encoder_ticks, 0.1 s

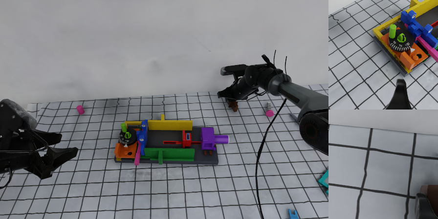R joints 11 143 -121 1 41 -1, 599 -205 26, 48 8 -87, 16 -99 0, 22. L joints 34 66 -39 -59 62 99, 276 273 207, 60 -50 -63, -64 -77 1, 56. Camera 24 39 577, 69 2 -72, -1 -100 -4
2172,3675,674,2055,2519,2039,22,2436,2803,1602,1375,2756,3172,56

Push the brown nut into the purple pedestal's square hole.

2171,3651,656,2055,2557,2039,0,2436,2803,1602,1375,2756,3172,57
